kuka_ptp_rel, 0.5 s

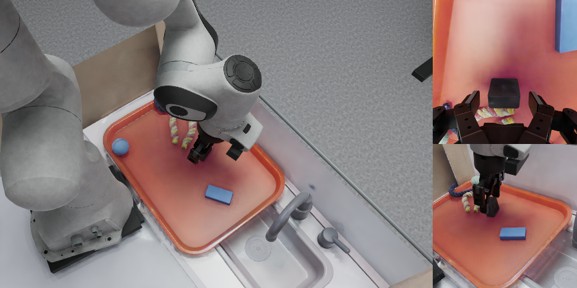R joints -17 -2 18 -170 37 156 -19, 271 12 49, -13 23 -96, -88 -48 0, 66. Camera 74 -398 845, 25 43 -87, 87 -49 0

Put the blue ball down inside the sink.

PTP_REL {A1 -2.56, A2 -10.03, A3 -2.41, A4 -0.45, A5 -5.05, A6 -12.93, A7 1.35}
GRIP(66.3)
